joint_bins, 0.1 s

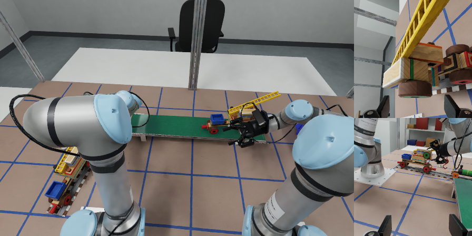R joints 70 -82 114 -62 -37 200, 404 -147 221, -21 93 -31, 97 25 8, 72. L joints -80 -109 -107 -110 136 -79, 350 484 156, -68 61 -40, 46 -7 -89, 72. Camera -110 57 897, 67 3 -74, 6 -100 1

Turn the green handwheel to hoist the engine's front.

128 128 128 128 128 128 210 128 128 128 128 128 129 210
